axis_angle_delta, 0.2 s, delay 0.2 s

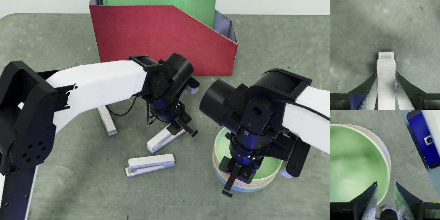R 181 -143 141, 10 -6 -99, -86 49 -12, 18. L 351 -21 41, 19 -23 -96, -75 -66 1, 20. Camera -111 -6 691, 62 1 -78, 2 -100 0

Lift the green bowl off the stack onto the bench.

right rotation: -0.44 0.64 -0.63 0.1; gripper: 1.8
left position: 0.6 -0.6 1.0; rotation: -0.70 -0.72 0.01 2.5; gripper: 0.0
